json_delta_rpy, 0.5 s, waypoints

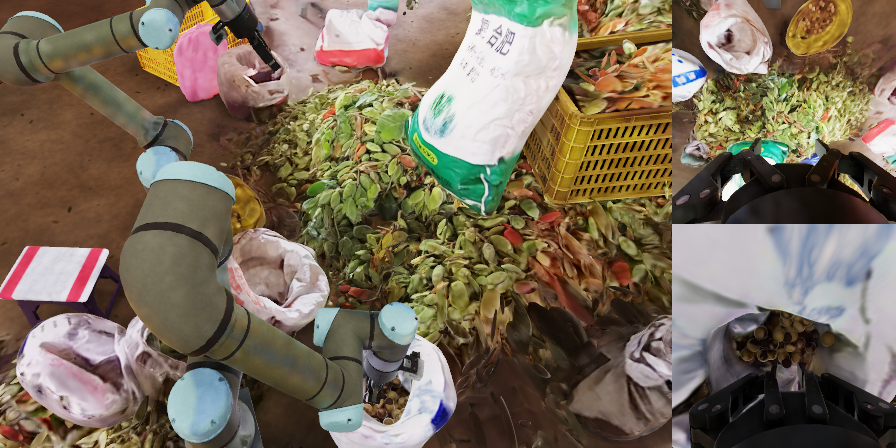R 358 -381 319, -11 -4 -99, -55 -83 10, 34. L 378 412 749, 49 1 -87, 0 100 1, 88. Camera 135 -687 1368, 24 60 -76, 93 -36 1

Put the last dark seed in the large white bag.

{"right": {"position": {"x": -27.1, "y": 86.2, "z": 145.6}, "rotation": {"roll": 0.0, "pitch": -0.2, "yaw": 0.0}}}
